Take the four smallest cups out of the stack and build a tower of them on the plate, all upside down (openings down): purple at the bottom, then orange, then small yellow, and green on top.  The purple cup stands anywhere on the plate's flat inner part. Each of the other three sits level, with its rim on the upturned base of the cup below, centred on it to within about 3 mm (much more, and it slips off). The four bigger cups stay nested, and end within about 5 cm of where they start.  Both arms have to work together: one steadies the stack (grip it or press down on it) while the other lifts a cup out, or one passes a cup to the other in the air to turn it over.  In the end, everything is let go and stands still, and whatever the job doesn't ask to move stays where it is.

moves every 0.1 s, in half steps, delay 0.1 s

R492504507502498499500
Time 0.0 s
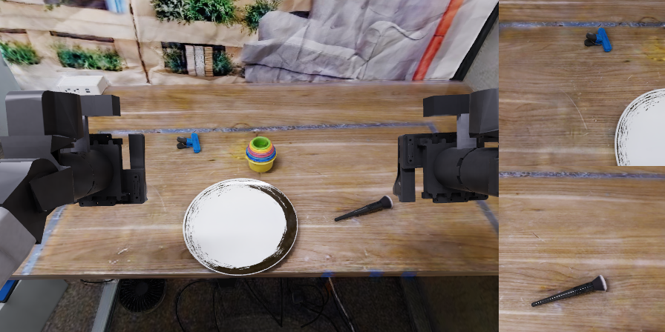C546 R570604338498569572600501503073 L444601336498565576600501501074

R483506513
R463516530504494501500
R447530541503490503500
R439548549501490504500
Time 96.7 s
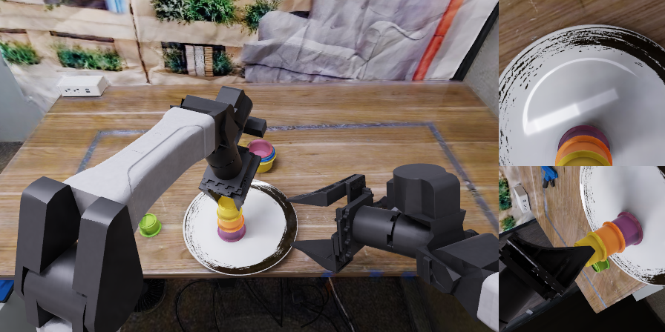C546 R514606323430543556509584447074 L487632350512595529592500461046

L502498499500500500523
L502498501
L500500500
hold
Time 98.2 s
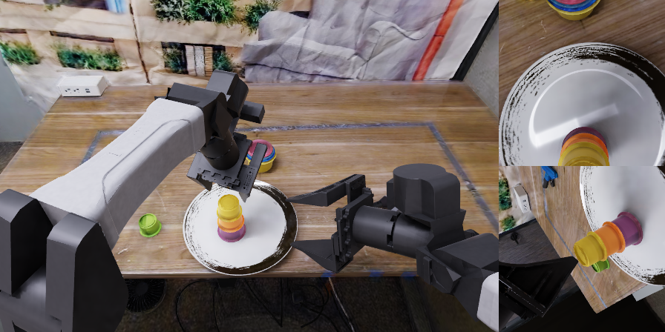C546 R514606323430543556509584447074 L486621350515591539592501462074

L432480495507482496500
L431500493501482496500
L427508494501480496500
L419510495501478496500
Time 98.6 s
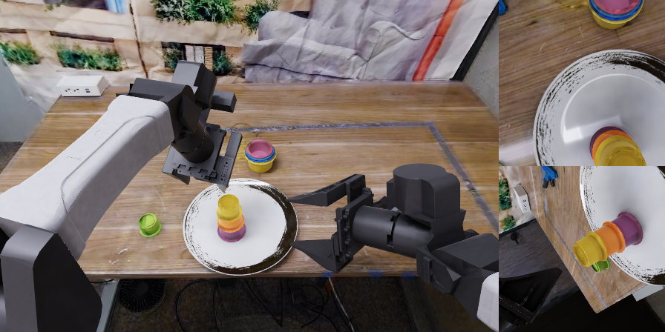C546 R514606323430543556509584447074 L475618351512589543596501471074

L411512495503476495500
L415514494503476495500
L418520491503478495500
L421524492503478495500
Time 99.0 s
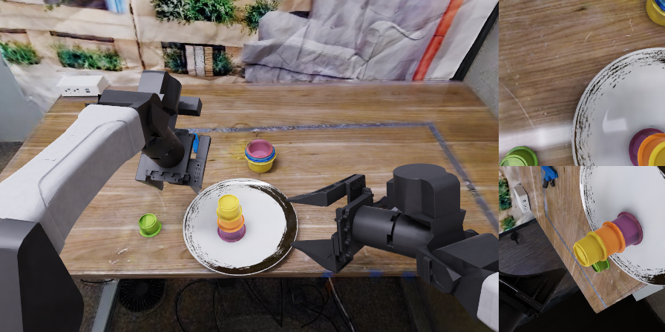C546 R514606323430543556509584447074 L461623353506590544599501485074

L422528492502478493500
L424528491502480493500
L426530490502480493500
L431532491502482493500
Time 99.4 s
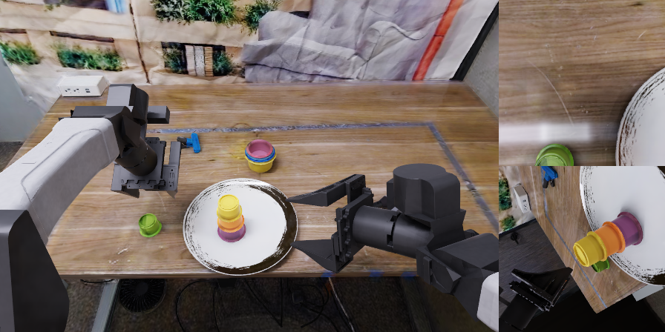C546 R514606323430543556509584447074 L447629354501589545600500498074

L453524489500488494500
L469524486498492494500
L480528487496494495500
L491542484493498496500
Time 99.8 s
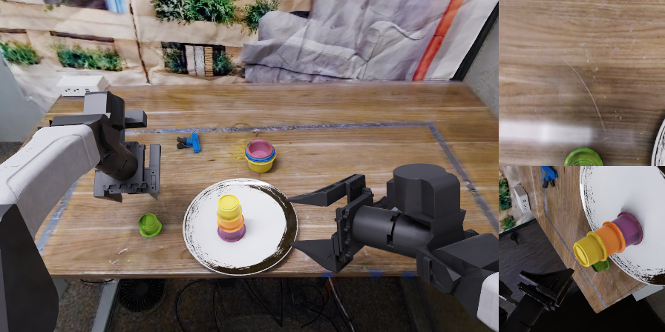C546 R514606323430543556509584447074 L438631355498589546600500506074

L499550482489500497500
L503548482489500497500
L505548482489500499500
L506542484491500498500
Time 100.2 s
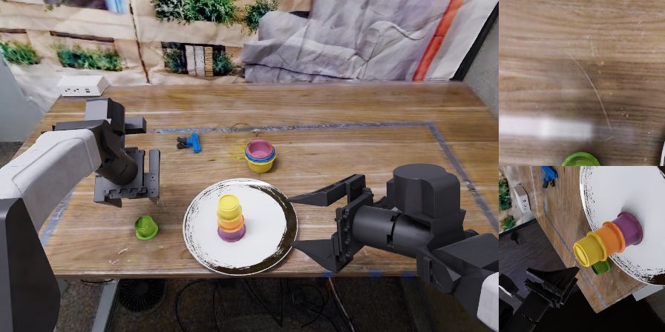C546 R514606323430543556509584447074 L437635354498590543600499507074

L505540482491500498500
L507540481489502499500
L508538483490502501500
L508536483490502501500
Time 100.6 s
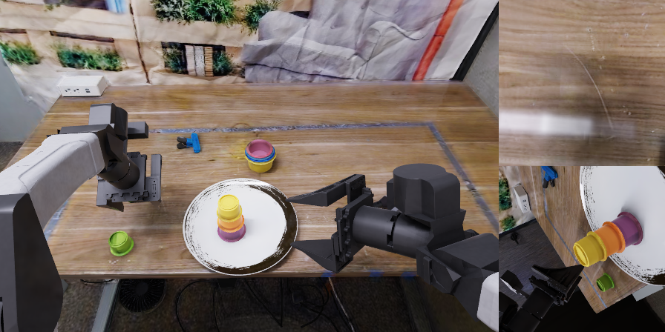C546 R514606323430543556509584447074 L438639354498591541600499507074

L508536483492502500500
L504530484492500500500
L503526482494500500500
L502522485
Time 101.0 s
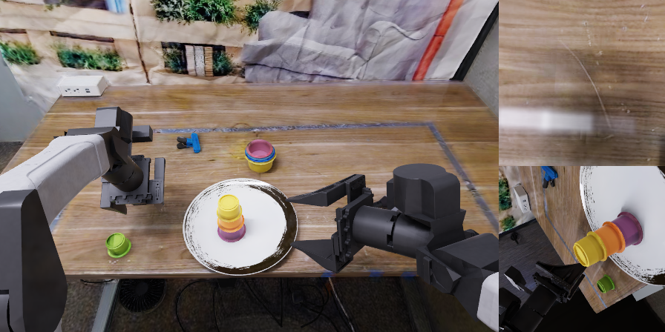C546 R514606323430543556509584447074 L439641354498592539600500506074

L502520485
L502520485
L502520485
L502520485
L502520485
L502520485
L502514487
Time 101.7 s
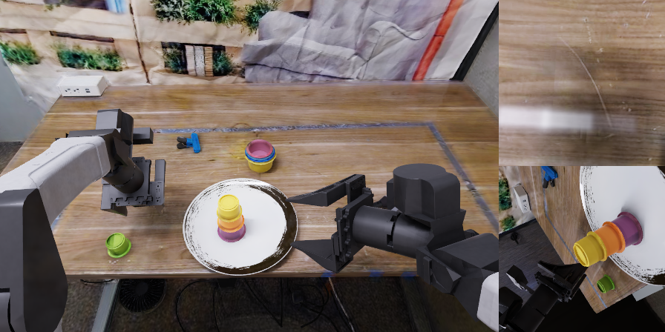C546 R514606323430543556509584447074 L439642353498592538600500506074

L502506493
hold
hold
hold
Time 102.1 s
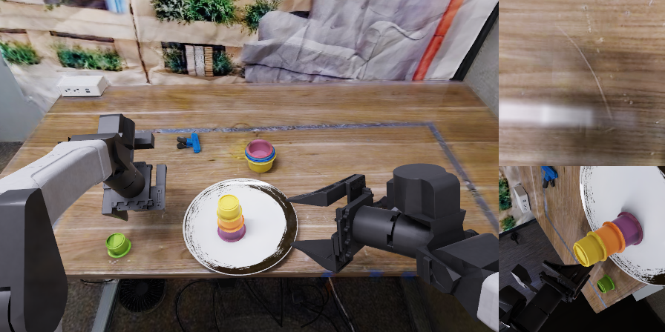C546 R514606323430543556509584447074 L439644351498593537600500506074

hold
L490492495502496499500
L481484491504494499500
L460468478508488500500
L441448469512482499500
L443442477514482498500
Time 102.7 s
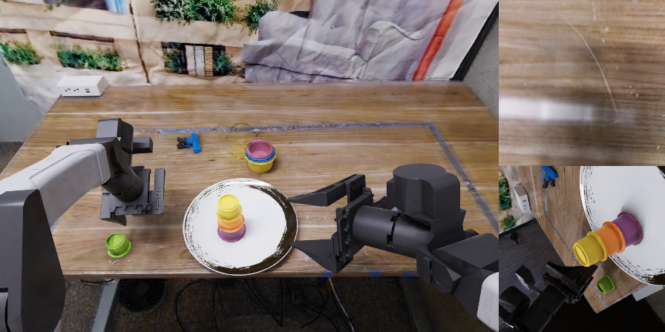C546 R514606323430543556509584447074 L437645348497593535600500508074

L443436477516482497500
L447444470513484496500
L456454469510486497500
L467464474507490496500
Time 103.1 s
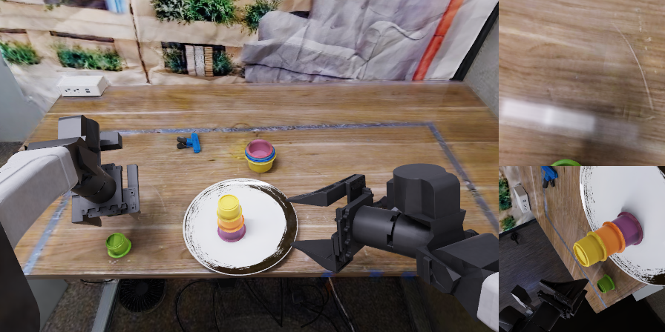C546 R514606323430543556509584447074 L427638345493591541598500519074

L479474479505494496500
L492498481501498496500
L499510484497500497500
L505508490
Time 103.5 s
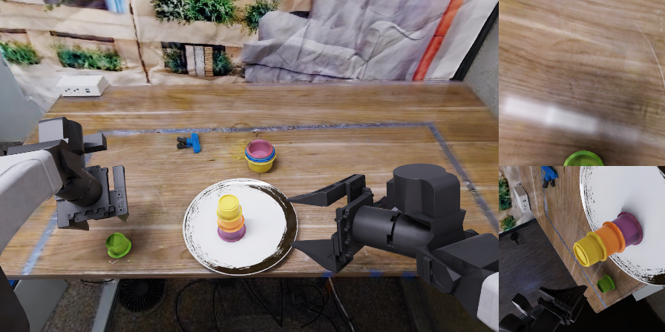C546 R514606323430543556509584447074 L423637342491591540597499523074

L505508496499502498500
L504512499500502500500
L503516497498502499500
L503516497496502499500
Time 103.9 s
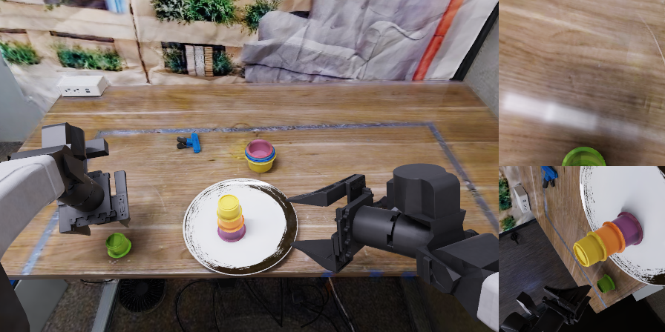C546 R514606323430543556509584447074 L424639341491591540597499523074

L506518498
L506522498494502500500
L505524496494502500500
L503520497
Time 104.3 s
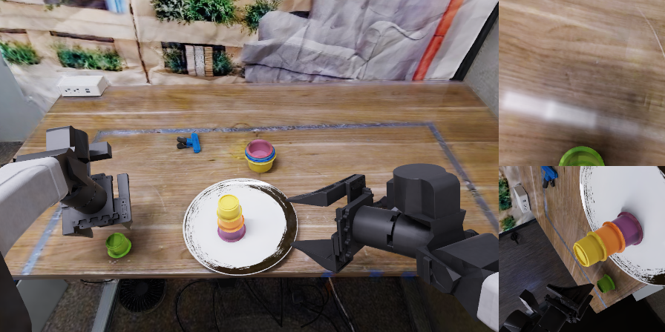C546 R514606323430543556509584447074 L424641341492592538598500522074

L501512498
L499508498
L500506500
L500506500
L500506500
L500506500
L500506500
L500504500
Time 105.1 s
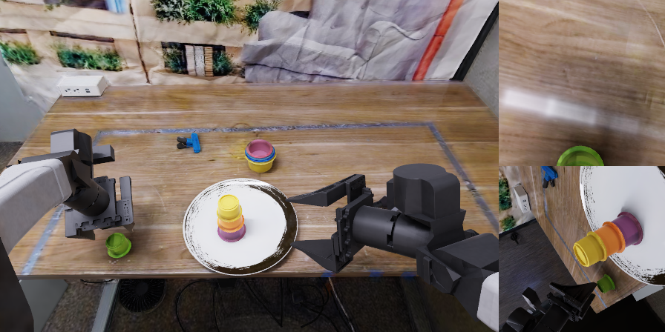C546 R514606323430543556509584447074 L425643340492593537598500522074

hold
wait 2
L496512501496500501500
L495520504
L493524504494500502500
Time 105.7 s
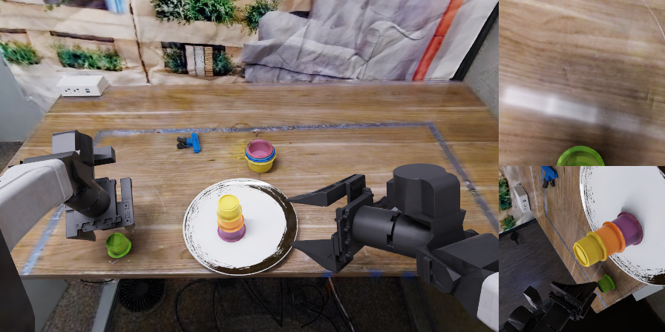C546 R514606323430543556509584447074 L425645340492593536598500522074

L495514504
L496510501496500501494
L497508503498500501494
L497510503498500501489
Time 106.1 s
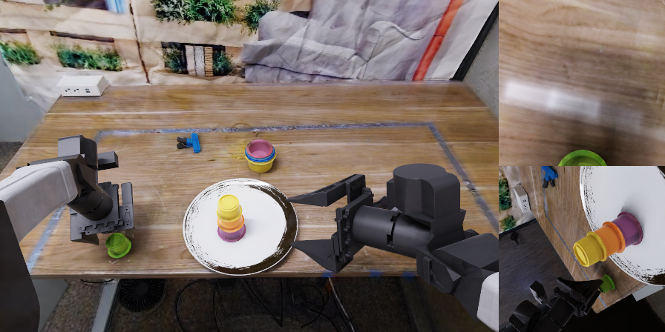C546 R514606323430543556509584447074 L424648340492594533598501522068

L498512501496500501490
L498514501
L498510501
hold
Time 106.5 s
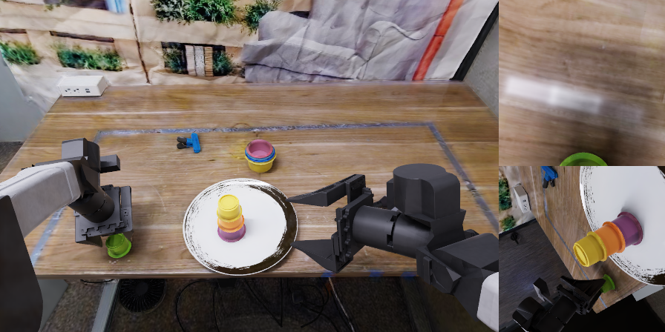C546 R514606323430543556509584447074 L424650340491595531598502522057

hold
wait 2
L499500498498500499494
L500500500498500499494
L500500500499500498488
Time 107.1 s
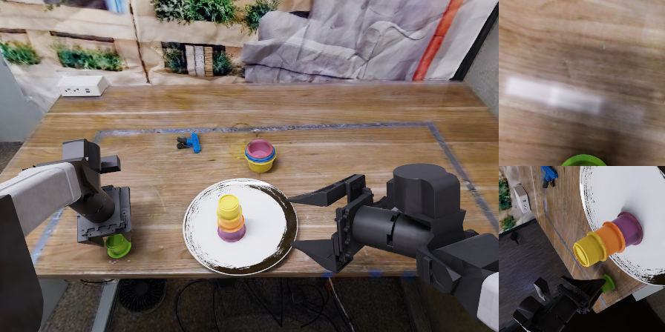C546 R514606323430543556509584447074 L424651340491595531598502522050

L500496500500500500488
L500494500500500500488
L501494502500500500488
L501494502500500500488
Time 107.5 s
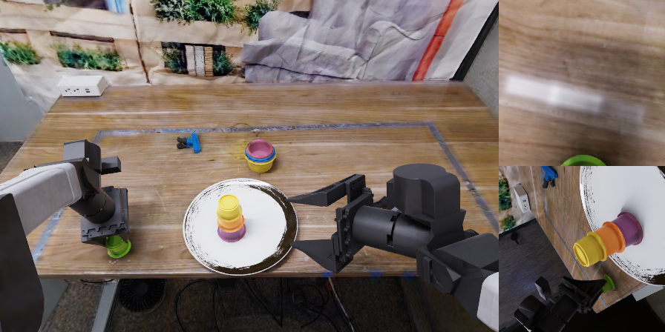C546 R514606323430543556509584447074 L424652340491595530598502522038

L500494500500500500488
L501494502500500500494
L501494502500500500494
L501494502500500500494
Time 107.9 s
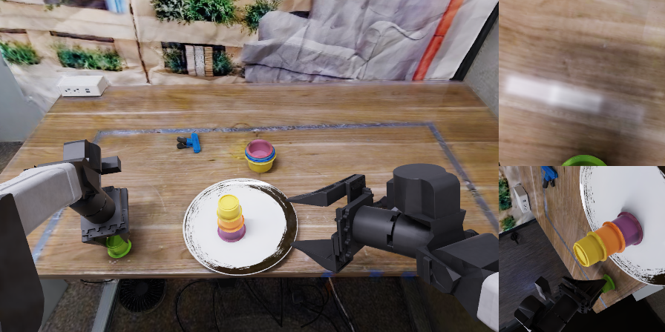C546 R514606323430543556509584447074 L424652340491595530598502522037

L501494502500500500504
L501494502
L501494502
L499494502
L499494502
L499494502
L499494502
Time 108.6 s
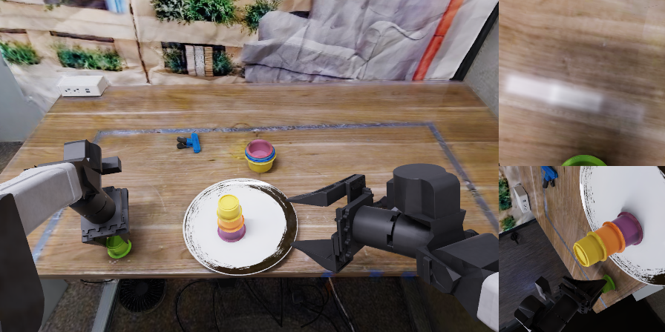C546 R514606323430543556509584447074 L424652340491595530598502522037

L499494502
L499494504
L499494504
L499494504
L499494504
L497484505504500501500
L498474507509500502500
L497450511518500503500
L496424516524500503500
L497398518531502506500
